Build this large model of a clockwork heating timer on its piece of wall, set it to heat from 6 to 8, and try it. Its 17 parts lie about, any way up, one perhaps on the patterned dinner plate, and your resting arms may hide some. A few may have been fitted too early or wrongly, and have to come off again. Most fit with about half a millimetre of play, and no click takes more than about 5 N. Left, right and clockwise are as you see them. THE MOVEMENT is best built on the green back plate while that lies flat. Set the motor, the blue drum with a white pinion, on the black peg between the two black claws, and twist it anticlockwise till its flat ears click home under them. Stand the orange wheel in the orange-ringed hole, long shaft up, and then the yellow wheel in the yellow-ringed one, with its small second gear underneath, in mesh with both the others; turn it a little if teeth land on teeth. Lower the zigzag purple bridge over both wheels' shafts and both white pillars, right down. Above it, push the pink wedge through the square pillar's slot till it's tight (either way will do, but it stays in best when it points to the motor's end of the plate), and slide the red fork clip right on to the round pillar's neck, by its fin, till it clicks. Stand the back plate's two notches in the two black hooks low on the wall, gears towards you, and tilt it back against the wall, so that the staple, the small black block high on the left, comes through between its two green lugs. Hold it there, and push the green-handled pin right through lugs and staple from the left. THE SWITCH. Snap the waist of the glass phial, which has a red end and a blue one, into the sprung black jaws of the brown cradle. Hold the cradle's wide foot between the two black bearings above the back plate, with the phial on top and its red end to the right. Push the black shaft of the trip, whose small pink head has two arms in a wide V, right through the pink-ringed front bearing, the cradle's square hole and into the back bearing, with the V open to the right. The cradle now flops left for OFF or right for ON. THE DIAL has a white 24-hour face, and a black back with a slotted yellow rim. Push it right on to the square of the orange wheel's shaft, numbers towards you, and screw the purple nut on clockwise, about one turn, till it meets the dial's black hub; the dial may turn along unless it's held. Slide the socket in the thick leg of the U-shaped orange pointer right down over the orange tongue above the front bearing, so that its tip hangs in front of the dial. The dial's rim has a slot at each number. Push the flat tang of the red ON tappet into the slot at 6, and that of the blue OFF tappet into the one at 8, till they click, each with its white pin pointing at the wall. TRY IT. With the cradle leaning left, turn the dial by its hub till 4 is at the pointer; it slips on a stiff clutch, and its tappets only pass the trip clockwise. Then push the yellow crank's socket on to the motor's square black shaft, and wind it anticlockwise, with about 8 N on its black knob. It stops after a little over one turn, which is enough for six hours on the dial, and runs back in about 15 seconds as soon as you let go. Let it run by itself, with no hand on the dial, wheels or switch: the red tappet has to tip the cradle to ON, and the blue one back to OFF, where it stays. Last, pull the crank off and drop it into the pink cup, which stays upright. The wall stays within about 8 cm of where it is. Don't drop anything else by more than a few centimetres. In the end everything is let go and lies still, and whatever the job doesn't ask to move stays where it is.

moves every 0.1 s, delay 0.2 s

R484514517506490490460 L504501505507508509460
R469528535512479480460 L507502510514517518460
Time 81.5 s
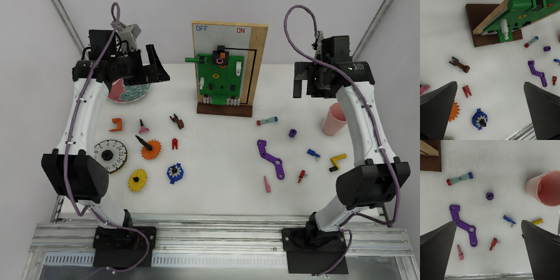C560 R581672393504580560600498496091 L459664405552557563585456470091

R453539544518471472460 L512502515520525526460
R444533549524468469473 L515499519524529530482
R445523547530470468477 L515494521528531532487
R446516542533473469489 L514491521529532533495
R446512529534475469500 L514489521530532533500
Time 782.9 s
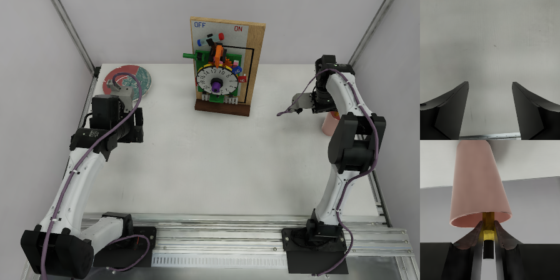C560 R617706402536592513497488599015 L438689370507571570600500491060

R499497498
R499497497
R499496497
R499495498
R500493500
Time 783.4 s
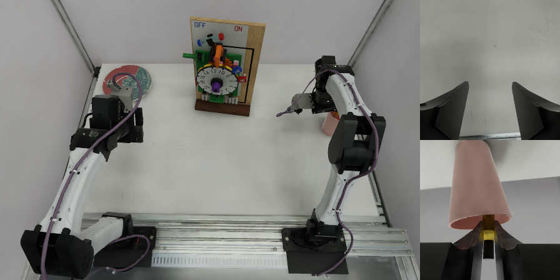C560 R617707402536592513497488599015 L438689370507571570600500491060

R500495501
hold
R500502500
R500503499
R500503499
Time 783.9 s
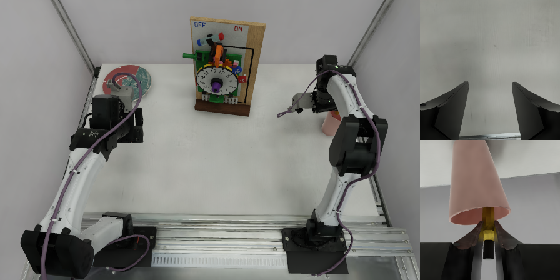C560 R617704402536592516496484599015 L438689370507571570600500491060

R499503499
R499503499
R500502500
R500502500
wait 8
R499502500500500501517
R499502500500500501517
R499501500500500501516
hold
hold
hold
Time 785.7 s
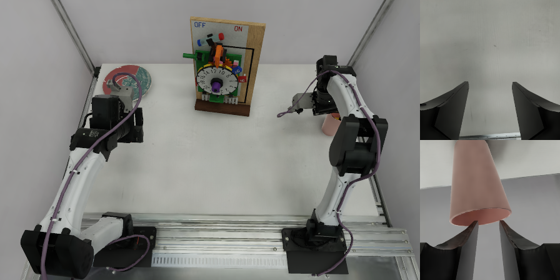C560 R617705402536592516496485599031 L438689370507571570600500491060

hold
R496486497
R493471495
R488463492501503502500
R485460490504506504500
R481470484506511508500
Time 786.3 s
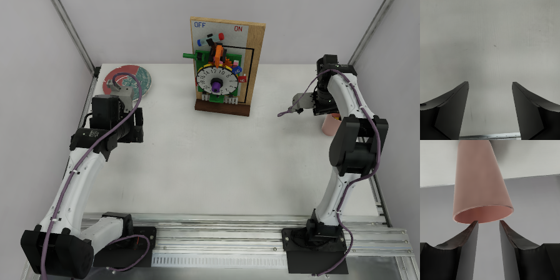C560 R616701401535592515497485599031 L438689370507571570600500491060

R477478480508514512500
R473481480511517514500
R472482481514520516500
R471487479514521517500
R470492480514521518500
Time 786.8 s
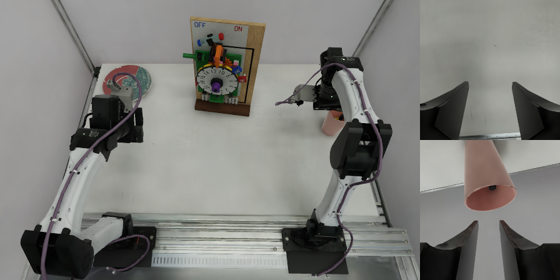C560 R613695397529594516512480597031 L438689370507571570600500491060

R470494482514522519500
R470493486516522519500
R470492489517522519500
R470492490517522519500
R470492491517522519500
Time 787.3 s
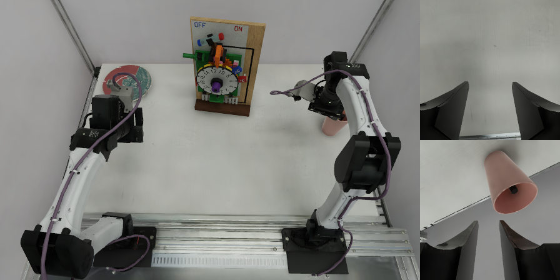C560 R605694387516596522540474588031 L438689370507571570600500491060

R470492492517522519500
R469492492517522519500
R469491493518522519500
R470491494518522519500
R470491495518522520500
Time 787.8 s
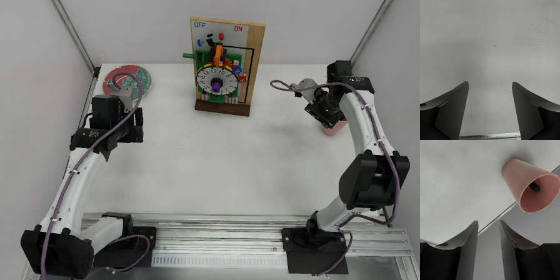C560 R598694380505594532566473570031 L438689370507571570600500491060

R471491496518522520500
R471491496518521520500
R471490496518521520500
R471489497518521520500
R473488498518521519500
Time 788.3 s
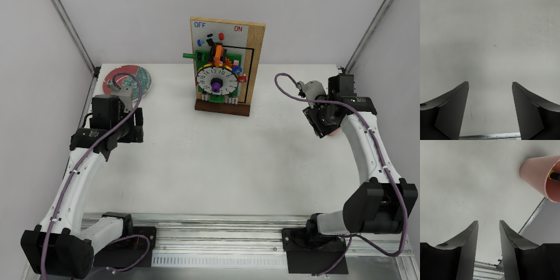C560 R591694373498589546586478545031 L438689370507571570600500491060

R475489500516519518500
R479490502515516515500
R484490507512511511500
R487491507511510509500
R488490507510509508500
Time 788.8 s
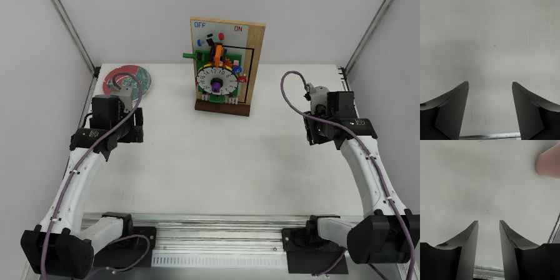C560 R583694367495581559597491522031 L438689370507571570600500491060

R488492505510509508500
R488490504510509508500
R490490504511510508500
R492490505510508506500
R495491507508506504500
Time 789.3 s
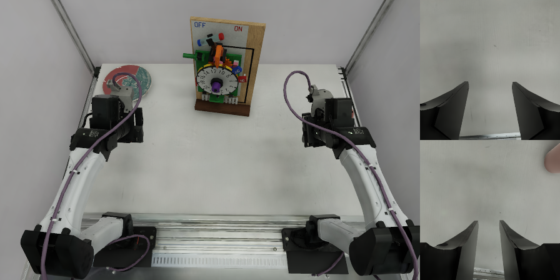C560 R580694366493577563599499513031 L438689370507571570600500491060

R496491509507504502500
R497492510506503501500
R497492510506502500500
R497492509506502500500
R498493508505501500500
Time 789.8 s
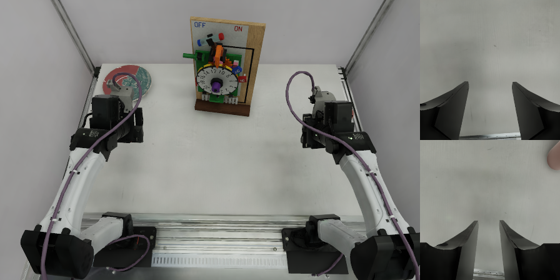C560 R579693365493575565600502509031 L438689370507571570600500491060

R500495506504501500500
R501497503
hold
hold
hold
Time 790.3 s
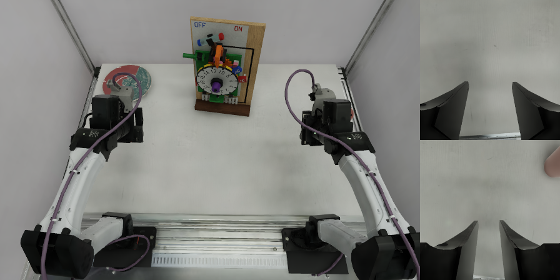C560 R578691368494572569600501507031 L438689370507571570600500491060

hold
hold
hold
hold
hold
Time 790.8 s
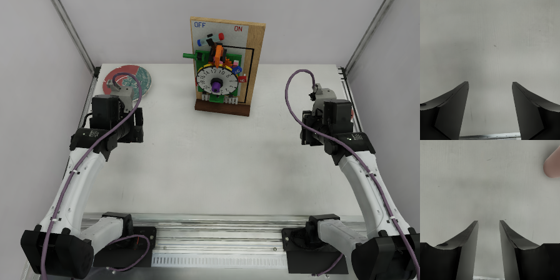C560 R578691368494572570600501507031 L438689370507571570600500491060

hold
hold
hold
hold
hold
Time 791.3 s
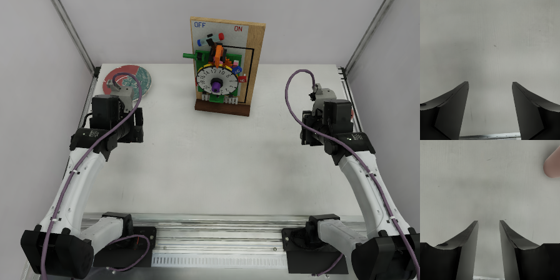C560 R578691368494572570600501507031 L438689370507571570600500491060

hold
hold
hold
hold
hold
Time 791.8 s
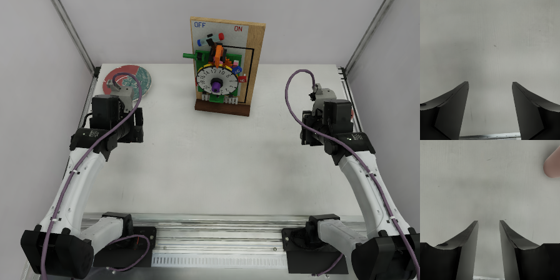C560 R578691368494572570600501507031 L438689370507571570600500491060

done
